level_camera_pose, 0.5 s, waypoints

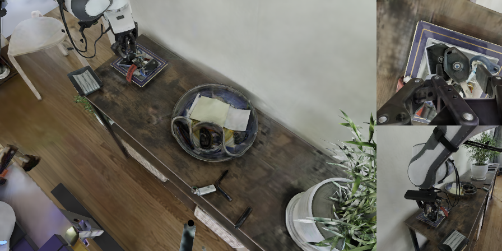R -210 674 639, 1 100 0, 38 0 92, 48. Camera 728, 0 89 45, 100 -1 0
R447668410501600500538500592048

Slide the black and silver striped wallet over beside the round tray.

R430658407500600500551500586047
